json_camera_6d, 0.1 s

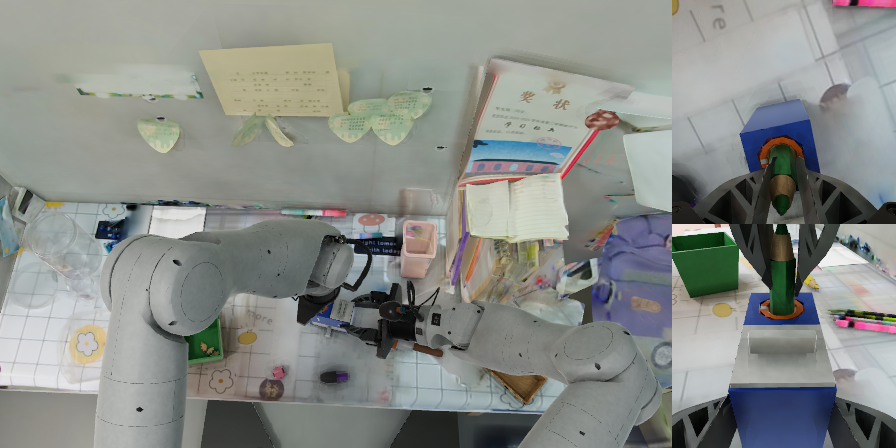R 19 183 1195, -87 -3 48, 25 -88 39, 44. L -30 154 1160, 1 41 91, 44 -82 36, 16. Camera 1227, -1 -41 -91
{"right": {"position": [0.019, 0.183, 1.195], "rotation": [-0.415, -0.464, -0.782, 0.252, -0.885, 0.392], "gripper": 0.044}, "left": {"position": [-0.030, 0.154, 1.160], "rotation": [-0.897, -0.401, 0.187, 0.442, -0.820, 0.364], "gripper": 0.016}}

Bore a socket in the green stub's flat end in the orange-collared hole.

{"right": {"position": [0.019, 0.183, 1.195], "rotation": [-0.415, -0.465, -0.782, 0.253, -0.885, 0.391], "gripper": 0.030}, "left": {"position": [-0.030, 0.154, 1.161], "rotation": [-0.642, -0.698, 0.318, 0.767, -0.587, 0.260], "gripper": 0.000}}
